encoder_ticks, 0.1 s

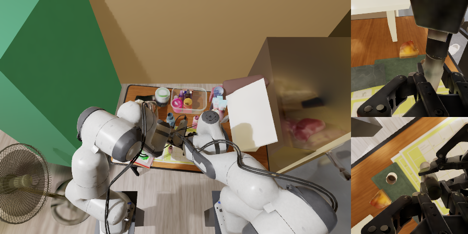R joints 1 -30 34 -167 23 138 52, 285 -141 149, 0 -1 -100, 64 77 0, 25. L joints -26 21 -10 -140 -102 122 -21, 288 -142 95, -24 -89 -40, -96 26 0, 30. Camera -92 5 1207, 47 -1 -88, -1 -100 1
2061,1710,2433,152,2308,3622,2640,25,1747,2292,1939,456,893,3437,1814,30

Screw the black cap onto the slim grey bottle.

2021,1700,2472,150,2354,3612,2843,0,1746,2292,1939,456,893,3437,1816,0
